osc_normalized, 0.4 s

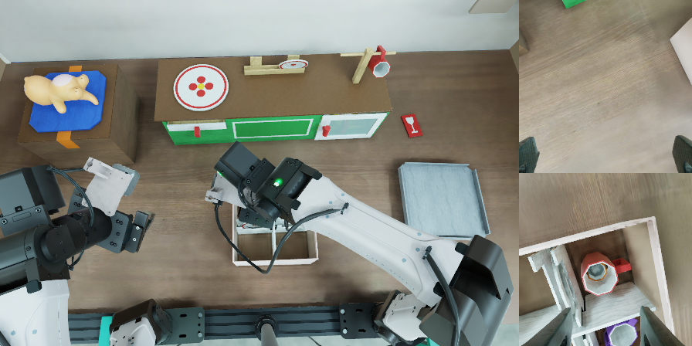R 247 30 148, 22 17 -96, 95 -26 17, 38. L 213 263 230, 46 -19 -87, -39 -92 -1, 84. Camera 68 28 791, 35 -1 -94, -3 -100 0

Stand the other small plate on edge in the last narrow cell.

[0.244, -0.104, 0.113, 0.142, -0.115, -0.261, -0.08, 0.000, 0.000, 0.000, 0.000, 0.000, 0.000, -0.81]
